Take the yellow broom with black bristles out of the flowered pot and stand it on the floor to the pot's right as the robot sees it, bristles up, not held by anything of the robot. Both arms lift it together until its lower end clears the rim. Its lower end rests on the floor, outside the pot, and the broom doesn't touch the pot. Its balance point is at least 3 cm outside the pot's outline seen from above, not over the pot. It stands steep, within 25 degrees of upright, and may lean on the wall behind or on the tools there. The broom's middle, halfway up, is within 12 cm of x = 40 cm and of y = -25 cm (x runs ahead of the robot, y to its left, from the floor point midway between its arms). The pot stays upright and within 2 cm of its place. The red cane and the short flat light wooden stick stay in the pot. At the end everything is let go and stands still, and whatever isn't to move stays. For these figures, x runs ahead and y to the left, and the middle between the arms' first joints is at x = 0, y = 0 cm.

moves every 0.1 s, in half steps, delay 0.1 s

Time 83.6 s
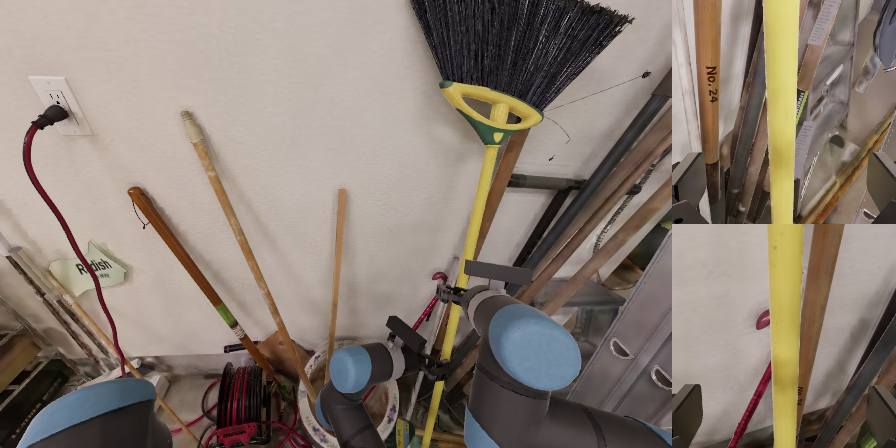C534 R578605342530558575595491469085 L569654336581545538552477418085

R498498495 L493500497
L495500497
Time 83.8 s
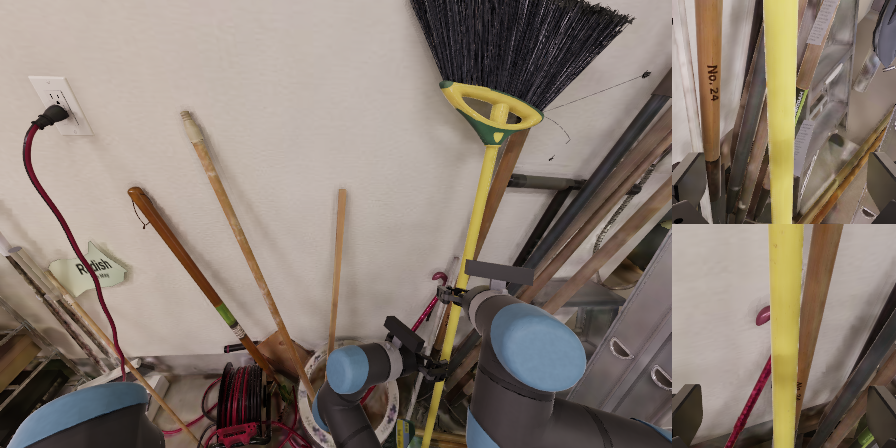C534 R578604341530559575595491469085 L568654336581545538552477418085

hold
hold
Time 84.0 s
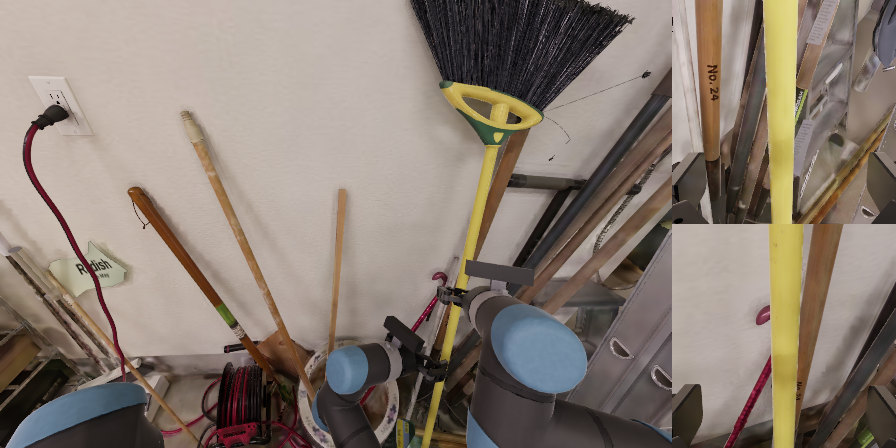C534 R578604341530559575595491469085 L568654336581545538552477418085

hold
hold
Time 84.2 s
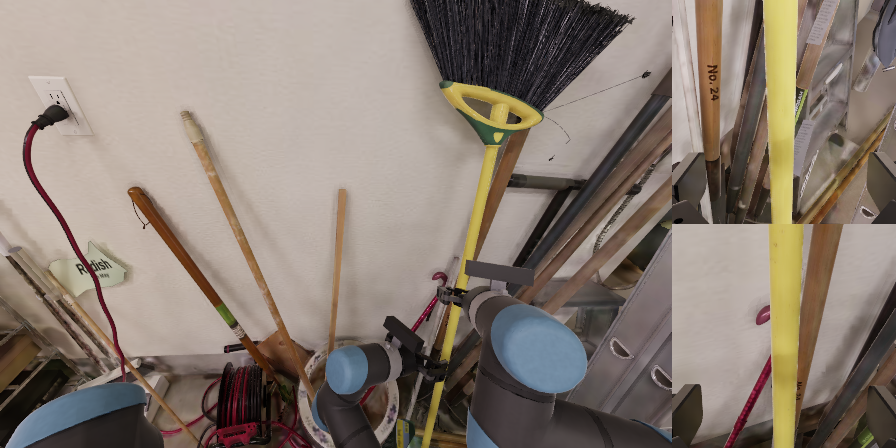C534 R578604341530559575595491469085 L568654336581545538552477418085

hold
hold
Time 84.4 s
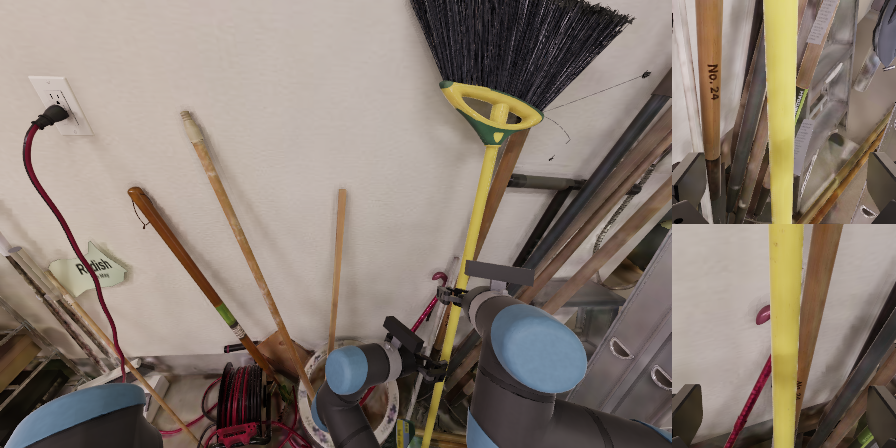C534 R578604341530559575595491469085 L568654336581545538552477418085

hold
hold
